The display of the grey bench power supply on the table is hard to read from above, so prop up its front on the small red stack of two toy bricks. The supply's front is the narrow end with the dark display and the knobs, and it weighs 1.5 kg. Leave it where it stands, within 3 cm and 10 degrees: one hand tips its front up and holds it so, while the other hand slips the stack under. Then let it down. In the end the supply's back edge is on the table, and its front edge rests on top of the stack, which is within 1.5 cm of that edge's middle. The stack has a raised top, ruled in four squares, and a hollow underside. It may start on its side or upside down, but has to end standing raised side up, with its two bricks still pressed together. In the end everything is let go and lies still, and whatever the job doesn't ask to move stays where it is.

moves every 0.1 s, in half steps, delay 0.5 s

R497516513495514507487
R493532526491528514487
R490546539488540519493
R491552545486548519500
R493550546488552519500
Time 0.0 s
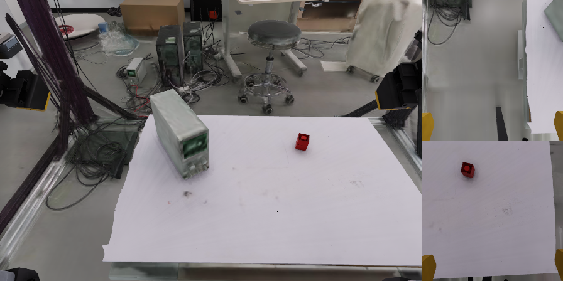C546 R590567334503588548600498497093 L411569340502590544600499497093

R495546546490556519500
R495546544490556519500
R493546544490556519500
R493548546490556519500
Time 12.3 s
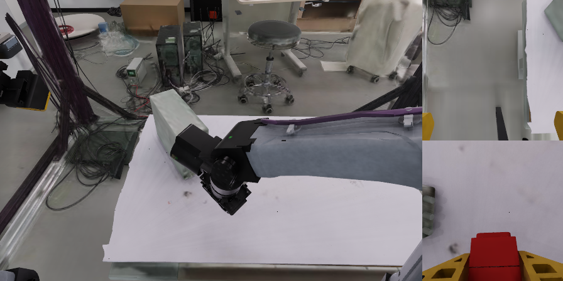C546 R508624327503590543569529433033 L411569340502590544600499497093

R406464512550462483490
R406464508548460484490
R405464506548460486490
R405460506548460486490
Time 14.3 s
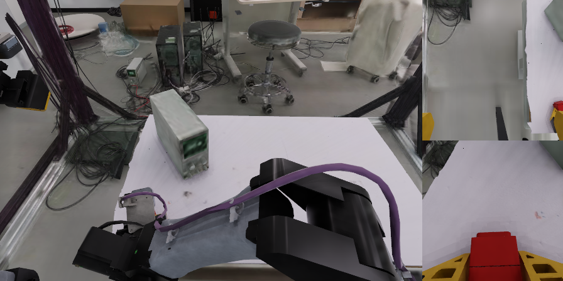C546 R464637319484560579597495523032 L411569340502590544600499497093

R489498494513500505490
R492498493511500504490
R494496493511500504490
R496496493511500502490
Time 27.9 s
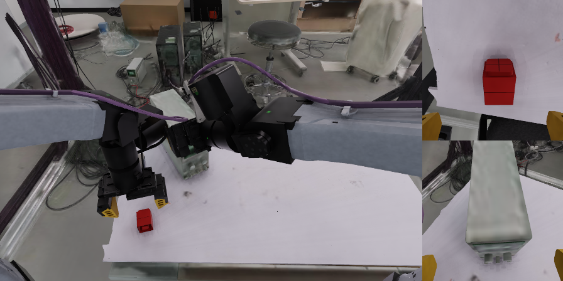C546 R493593350461558572587498549092 L458626318500599484597504524081

L509524512496502491500
L510520510498504490500
L510520510498504490500
L508520510498504490500
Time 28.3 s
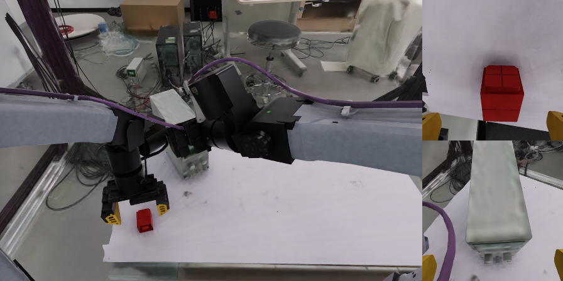C546 R493593350461558572587498549092 L459632317502597477597504525081

L508516510498502492500
R500504500 L506510511501502494500
L506506511503502493500
R502504500 L506502511503502493500
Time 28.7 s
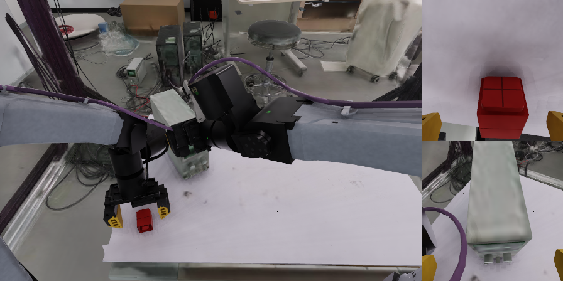C546 R493593350461558572587498549092 L459635317503596472597504525081

R500504500 L506502511503502495500
R500504498 L506502511503502495500
R500504500 L506502511503502495500
R500504500 L504502511503502495500
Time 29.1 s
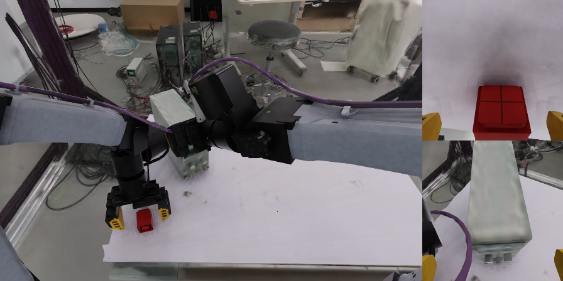C546 R493593350461558572587499549092 L459637317504595470597504525081

R502504500 L506502511503502495500
R500504500 L506502511503502495500
R500504498 L506502511503502495500
R500504498 L506502511505502495500
R500504500 L506502511505502495500
R502504500 L504502511503502495500
R502504500 L504500509
R500504498 L504500509
R500504500 L504500509
R502504500 L504500509
R502504500 L504500509
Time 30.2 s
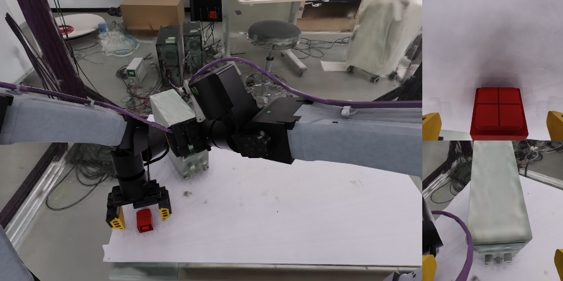C546 R493593350461558572587499549092 L460637317505595470597503525081

R500504500 L504500509
R500504498 L504500509
R500504498 L504498507
R500504498 L503498505
R502504500 L503498505
R502504500 L503498503
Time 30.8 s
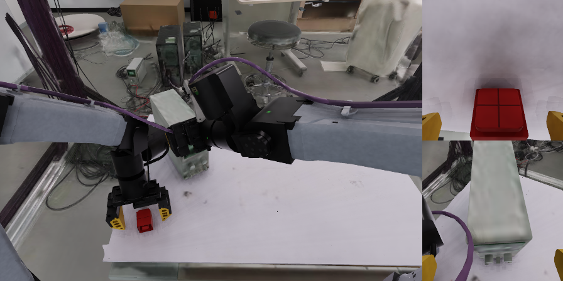C546 R493593350461558572587499549092 L459638317505595470597503524081

R502504500 L503498503
R500504498 L503498503
R500504500 L503498503
R500504500 L503498503
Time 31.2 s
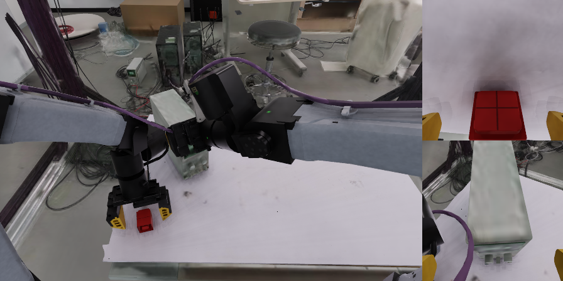C546 R493593350461558572587499549092 L460638318506595470597501524081

R502504500 L503498503
R500504498 L503498503
R500504498 L503498503
R500504500 L503498503
R502504500 L503498503502500500460
R502504500 L500498502502500500460
R500504498 L500500500500500500460
R500504498 L500500500500500500460
R500504500 L500500500500500500468
R502504500 L500500500500500500469
R502504500 L500500500500500500469
R500504500
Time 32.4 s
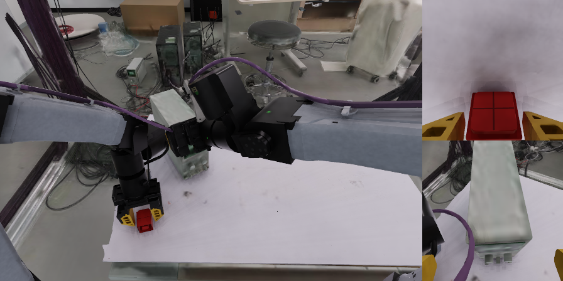C546 R493593350461558572587499549092 L460638318506595471597501524037

R500504498
R500504498
R500504500
R502504500 L483474497517500505490
R502504500 L469448496532500507490
R500504500 L469450496530500508490
R500504498 L471450500539498512490
R500504500 L472464496541496518490
R500504500 L478480494548494523490
R502504500 L490484508556492521490
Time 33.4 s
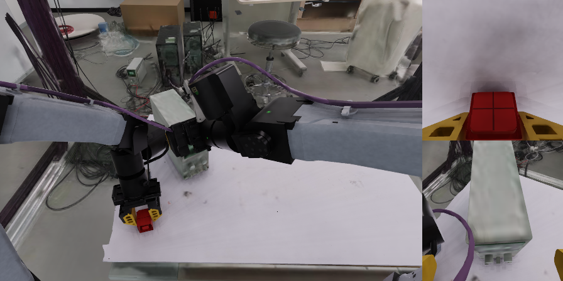C546 R493593350461558572587499549092 L460637318506596472597500524033

R500504500 L498492521561490520490
R500504498 L502496528563486517490
R500504500 L501494533565484517490
R500504500 L504488536568484514490
